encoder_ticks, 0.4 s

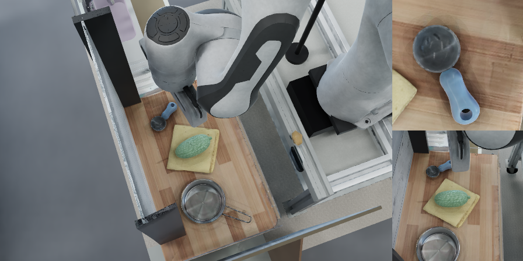R joints -12 8 -3 -155 1 162 19, 388 -103 95, -1 0 -100, 19 -98 0, 55. Camera 467 253 980, -10 -28 -95, -94 33 0
1912,2134,2017,280,2057,3896,2260,55

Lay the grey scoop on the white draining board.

1913,2226,2026,322,2066,3951,2233,55
